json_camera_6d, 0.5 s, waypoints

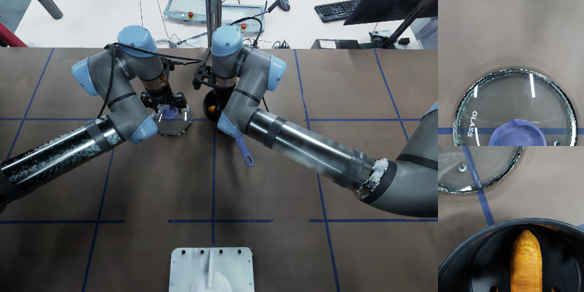R 16 -147 733, -1 35 94, 32 -89 33, 58. L -193 -134 714, 0 35 94, 100 1 0, 87. Camera 695, 1 -35 -94
{"right": {"position": [0.016, -0.147, 0.733], "rotation": [-0.947, -0.303, 0.105, 0.320, -0.887, 0.333], "gripper": 0.058}, "left": {"position": [-0.193, -0.134, 0.714], "rotation": [0.009, -0.937, 0.348, 1.000, 0.010, 0.001], "gripper": 0.087}}

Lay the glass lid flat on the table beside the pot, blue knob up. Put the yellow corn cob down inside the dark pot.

{"right": {"position": [0.033, -0.174, 0.613], "rotation": [-0.947, -0.304, 0.106, 0.322, -0.886, 0.333], "gripper": 0.057}, "left": {"position": [-0.206, -0.140, 0.627], "rotation": [0.006, -0.937, 0.350, 1.000, 0.008, 0.004], "gripper": 0.088}}
